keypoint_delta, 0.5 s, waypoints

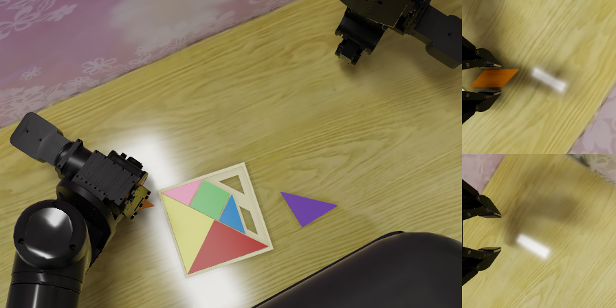R 176 1019 329, 0 100 0, -52 0 -85, 49. L -153 1068 113, 0 100 0, 54 0 84, 36. Camera 1080, 0 99 16, 100 0 0

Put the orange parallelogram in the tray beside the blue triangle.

R500500500497500496502500504 L500501499494500489508500510
